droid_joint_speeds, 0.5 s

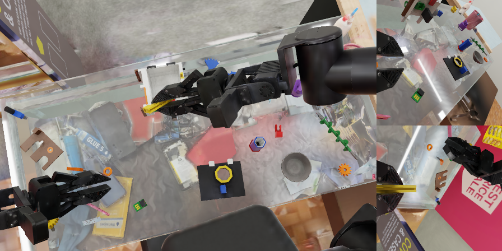R joints 51 -132 -37 -125 -49 -11 6, 386 31 178, 18 84 -51, 83 15 53, 12. L joints -50 98 -83 -116 16 -41 -34, 256 205 76, 7 -83 -55, -84 25 -47, 19. Camera 167 23 961, 20 -5 -98, -24 -97 0

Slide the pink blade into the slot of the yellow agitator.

[-0.21, -0.30, -0.10, 0.03, -0.74, 0.60, 0.04, 1.00, -0.08, -0.29, 0.17, 0.39, 0.35, 0.07, -1.10, 0.82]
